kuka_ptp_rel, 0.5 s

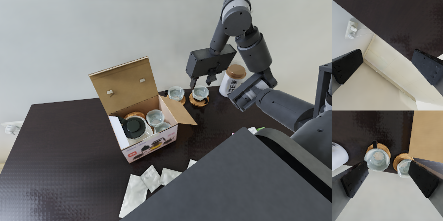R joints 148 -66 64 103 56 -133 57, 442 -431 135, 12 5 -99, 21 98 7, 69. L joints -144 -62 134 -108 -53 116 27, 527 380 180, 22 0 -98, -97 -14 -21, 86. Torso joints 500. Base. Head -35 55. Camera 137 -47 601, 48 -33 -81, -57 -82 0

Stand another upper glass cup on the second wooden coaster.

END
